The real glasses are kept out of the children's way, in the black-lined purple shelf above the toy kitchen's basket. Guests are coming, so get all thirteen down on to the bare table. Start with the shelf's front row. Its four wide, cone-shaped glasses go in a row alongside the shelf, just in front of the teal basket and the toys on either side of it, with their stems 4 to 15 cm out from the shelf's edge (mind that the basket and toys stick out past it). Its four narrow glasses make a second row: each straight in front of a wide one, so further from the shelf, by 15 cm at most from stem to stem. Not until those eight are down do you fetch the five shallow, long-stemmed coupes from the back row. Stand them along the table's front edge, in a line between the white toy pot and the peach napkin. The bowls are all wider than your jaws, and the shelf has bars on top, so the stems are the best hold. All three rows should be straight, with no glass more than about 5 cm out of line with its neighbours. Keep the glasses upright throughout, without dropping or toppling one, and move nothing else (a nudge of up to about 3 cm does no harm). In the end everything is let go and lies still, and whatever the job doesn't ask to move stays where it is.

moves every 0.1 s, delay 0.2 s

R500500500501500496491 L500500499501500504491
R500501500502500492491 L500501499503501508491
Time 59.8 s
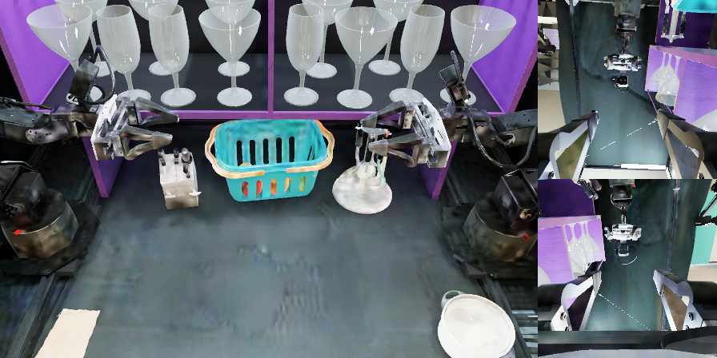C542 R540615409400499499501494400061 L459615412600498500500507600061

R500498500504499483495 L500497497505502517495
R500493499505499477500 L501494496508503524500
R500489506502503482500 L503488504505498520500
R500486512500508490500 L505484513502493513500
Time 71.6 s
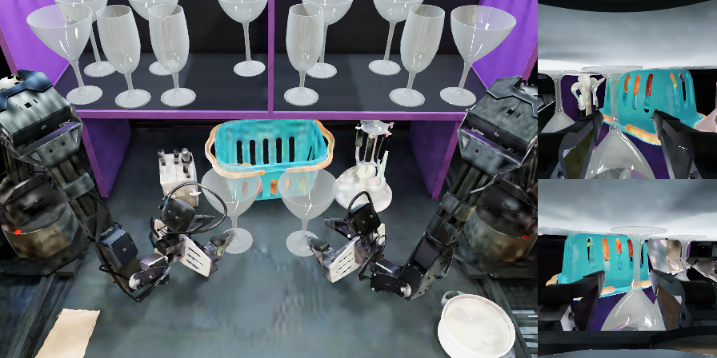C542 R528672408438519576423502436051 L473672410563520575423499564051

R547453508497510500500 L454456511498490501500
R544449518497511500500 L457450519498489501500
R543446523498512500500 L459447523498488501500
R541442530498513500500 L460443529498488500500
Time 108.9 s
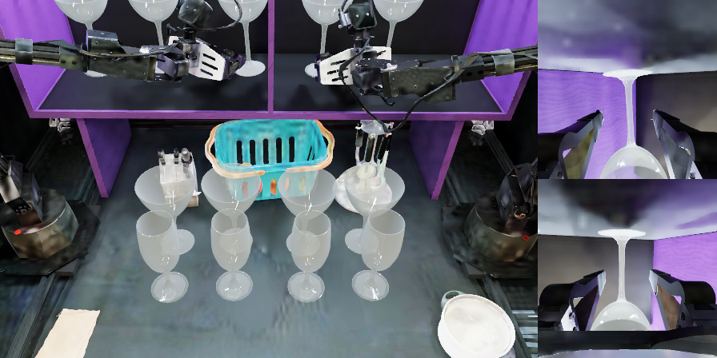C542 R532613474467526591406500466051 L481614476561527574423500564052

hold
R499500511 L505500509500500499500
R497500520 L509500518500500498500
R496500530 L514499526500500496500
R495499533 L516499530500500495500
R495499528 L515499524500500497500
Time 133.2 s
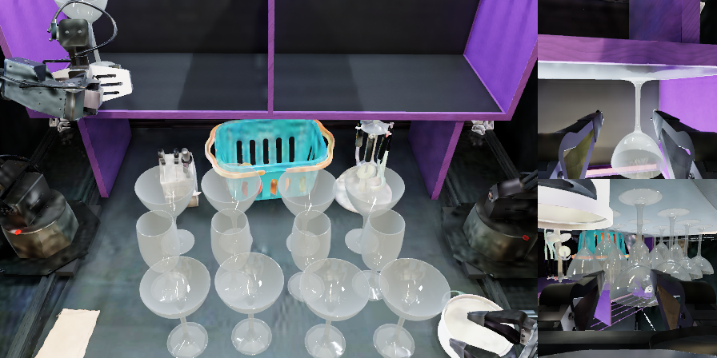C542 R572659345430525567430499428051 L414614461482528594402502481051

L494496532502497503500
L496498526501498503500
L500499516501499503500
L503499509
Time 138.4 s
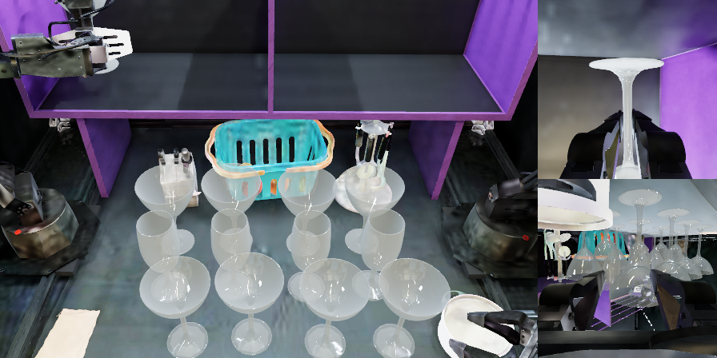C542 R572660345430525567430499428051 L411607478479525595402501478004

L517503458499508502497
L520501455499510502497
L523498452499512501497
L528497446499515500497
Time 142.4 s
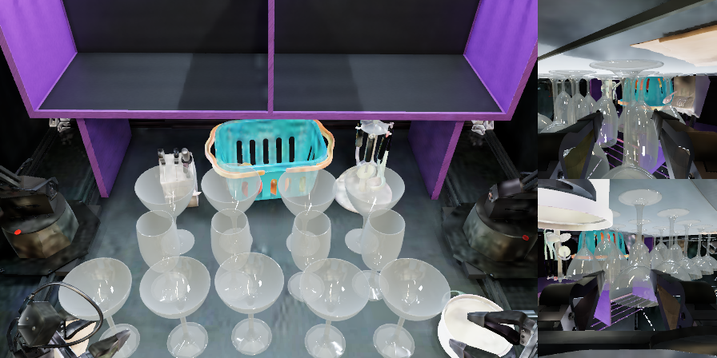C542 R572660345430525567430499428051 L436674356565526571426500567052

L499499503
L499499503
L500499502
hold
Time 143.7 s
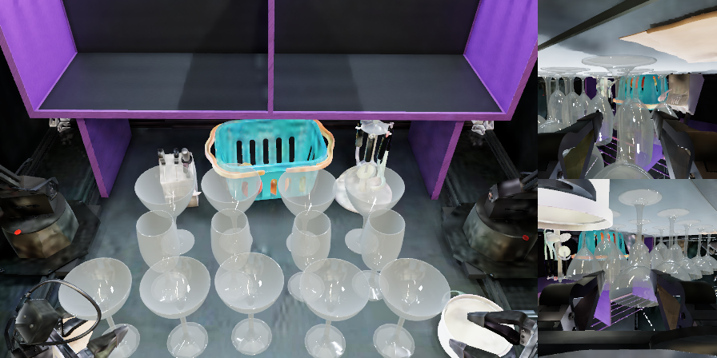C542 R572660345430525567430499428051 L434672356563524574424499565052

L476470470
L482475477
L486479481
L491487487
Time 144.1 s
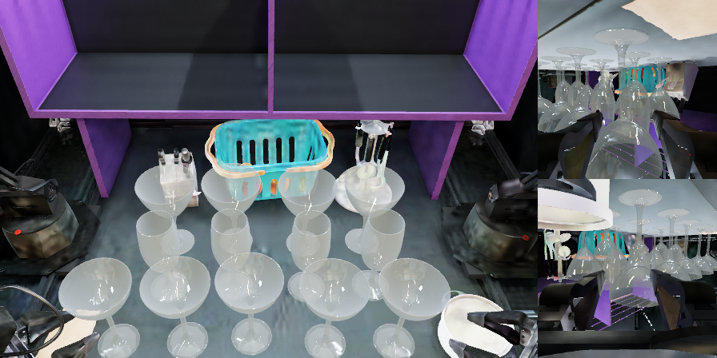C542 R572660345430525567430499428051 L426662347564524573425499566052

L495494491
L497497494
L498497494
L498497494
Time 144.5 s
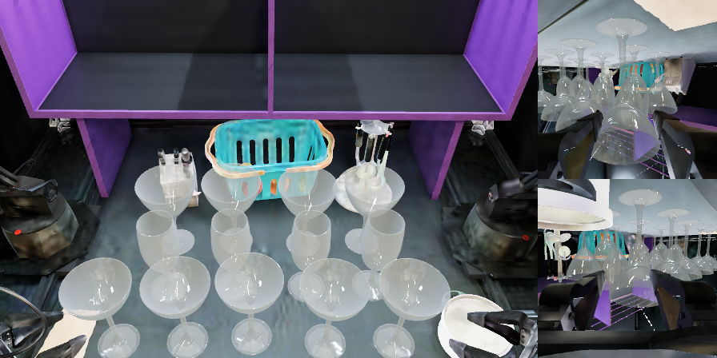C542 R572660345430525567430499428051 L425660346564524573425500566052

L498498494
L498498495
L498499497
hold
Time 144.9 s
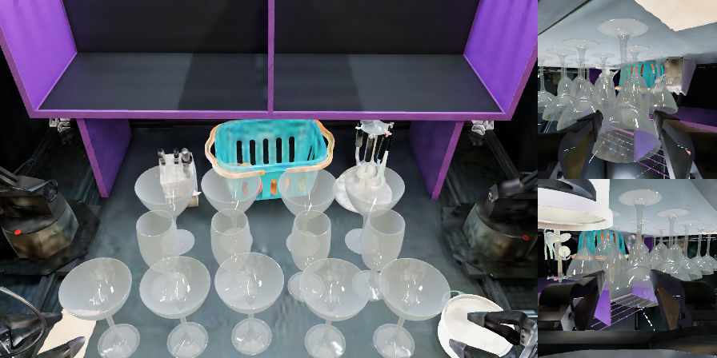C542 R572660345430525567430499428051 L425660344564525573425500566052

hold
hold
hold
hold
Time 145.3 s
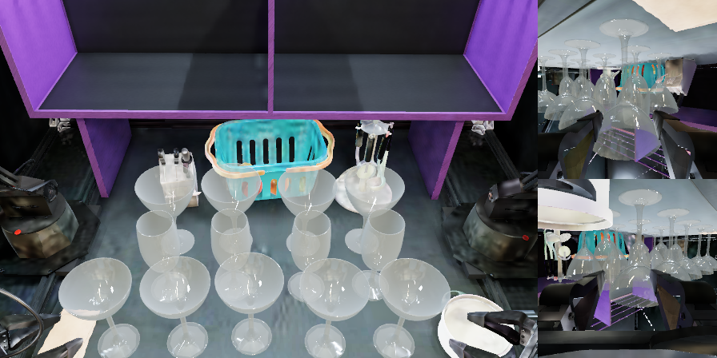C542 R572660345430525567430499428051 L424659344564525572425500566052

hold
hold
hold
hold
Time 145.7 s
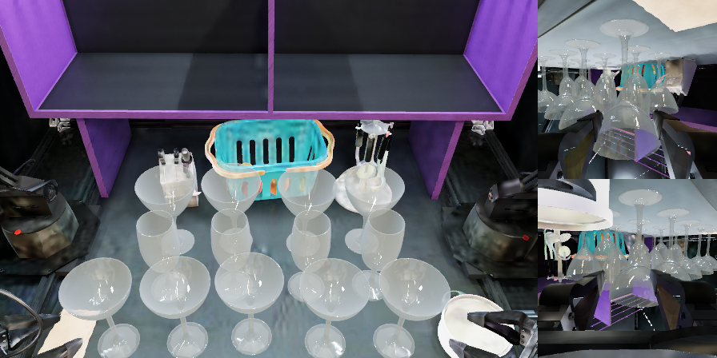C542 R572660345430525567430499428051 L424659344564525572425500567052

hold
hold
hold
hold
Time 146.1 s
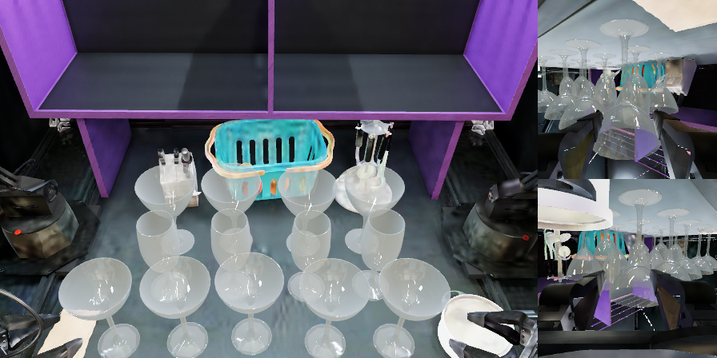C542 R572660345430525567430499428051 L424659344564525572425500567052

hold
hold
hold
hold
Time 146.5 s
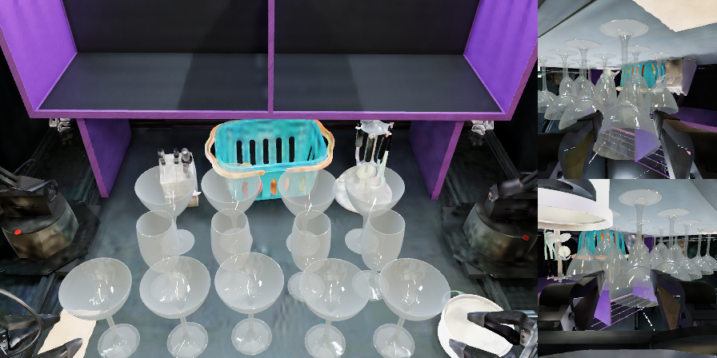C542 R572660345430525567430499428051 L424659344564525572425500567052

done
